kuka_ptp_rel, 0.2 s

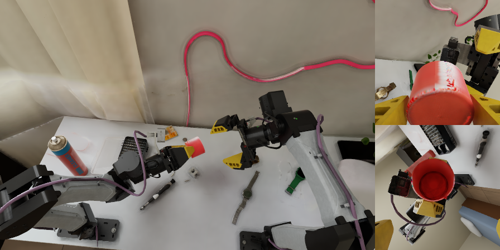R joints 16 79 80 -72 -55 59, 218 -104 280, -5 83 -55, -57 -48 -67, 93. L joints -52 78 23 62 9 -61, 221 -12 237, 49 -86 11, -49 -16 86, 54. Camera -95 -19 878, 53 2 -85, 8 -100 2

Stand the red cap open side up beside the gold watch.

R: PTP_REL {A1 0.09, A2 -0.19, A3 -0.23, A4 0.25, A5 0.20, A6 0.36}
R: GRIP(94.4)
L: PTP_REL {A1 -0.29, A2 3.18, A3 0.47, A4 4.57, A5 0.84, A6 0.43}
L: GRIP(12.8)
